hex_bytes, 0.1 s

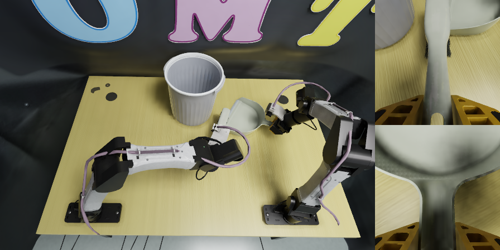R 399 819 517, -38 90 24, 52 -1 86, 27. L 121 747 380, 21 70 68, 94 4 -34, 22. Camera 882, 2 85 53, 100 -2 0

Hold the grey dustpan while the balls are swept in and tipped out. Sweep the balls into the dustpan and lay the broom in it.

80180A7FB8068047FFFFF8518378508118037FBFFF
